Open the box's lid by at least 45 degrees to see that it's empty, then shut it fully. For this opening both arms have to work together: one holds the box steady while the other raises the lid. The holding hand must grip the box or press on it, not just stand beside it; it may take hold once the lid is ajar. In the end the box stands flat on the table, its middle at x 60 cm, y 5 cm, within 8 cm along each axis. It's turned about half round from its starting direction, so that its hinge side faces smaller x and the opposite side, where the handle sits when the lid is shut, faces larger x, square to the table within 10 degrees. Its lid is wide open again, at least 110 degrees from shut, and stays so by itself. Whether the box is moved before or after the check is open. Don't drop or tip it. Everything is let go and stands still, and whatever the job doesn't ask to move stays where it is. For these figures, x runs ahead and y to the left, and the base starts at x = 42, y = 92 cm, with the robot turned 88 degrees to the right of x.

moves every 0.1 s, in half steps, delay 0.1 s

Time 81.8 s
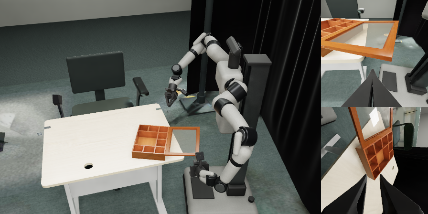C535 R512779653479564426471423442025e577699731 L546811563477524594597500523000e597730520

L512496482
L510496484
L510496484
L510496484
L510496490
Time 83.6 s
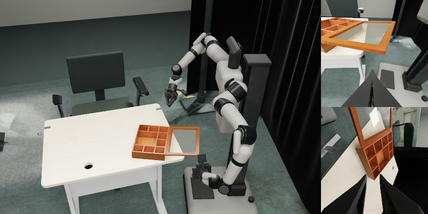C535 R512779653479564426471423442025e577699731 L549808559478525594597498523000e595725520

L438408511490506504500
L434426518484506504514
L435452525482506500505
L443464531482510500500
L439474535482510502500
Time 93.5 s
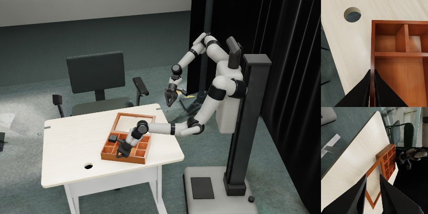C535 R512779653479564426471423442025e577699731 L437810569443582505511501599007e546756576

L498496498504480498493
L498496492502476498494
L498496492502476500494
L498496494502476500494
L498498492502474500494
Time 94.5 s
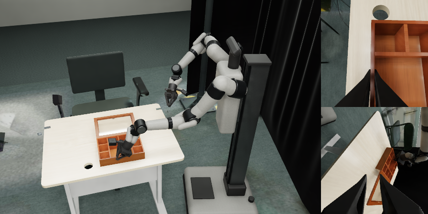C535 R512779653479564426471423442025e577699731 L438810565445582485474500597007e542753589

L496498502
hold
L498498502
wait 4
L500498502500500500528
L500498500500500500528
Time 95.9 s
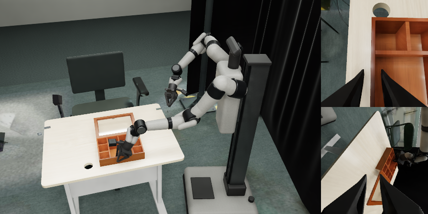C535 R512779653479564426471423442025e577699731 L438811565445582485474500597033e542753589

L506472500500500502507
L516450502500500502507
L518438502498506506505
L520450504500512506500
L522464492500518510500
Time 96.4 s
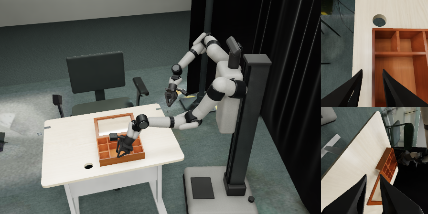C535 R512779653479564426471423442025e577699731 L439800566442580486476500597038e546757589

L518468486498524516500
L516472484498526516500
L516474482498526516500
L512474480496524516500
L508474484496524516500
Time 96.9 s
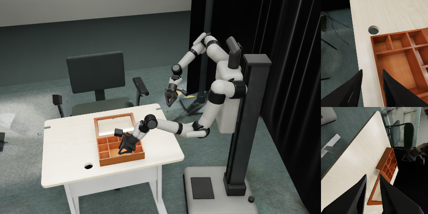C535 R512779653479564426471423442025e577699731 L443791562430571498496499600038e555765578

L504488492498516508500
L502496498500506502500
L500498508
L498498508
L498500508
L498498508
L498496506
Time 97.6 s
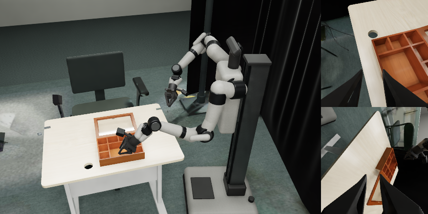C535 R512779653479564426471423442025e577699731 L444789559426568502504501600038e559767572

L500498504
hold
hold
hold
hold
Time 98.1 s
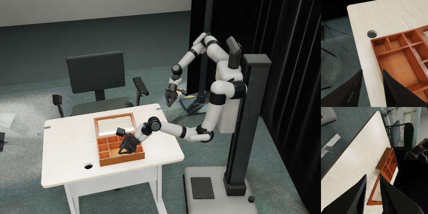C535 R512779653479564426471423442025e577699731 L444789560426568503504500600038e559767572

hold
hold
hold
hold
hold
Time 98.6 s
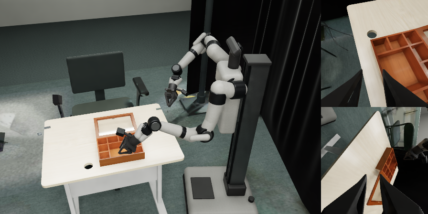C535 R512779653479564426471423442025e577699731 L444789560426568503504500600038e559767572

hold
hold
hold
hold
hold
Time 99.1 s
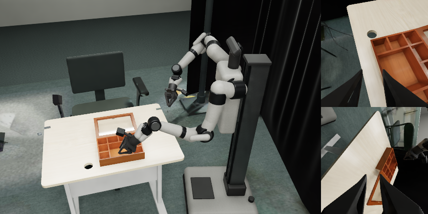C535 R512779653479564426471423442025e577699731 L444789560426568503504500600038e559767572

done
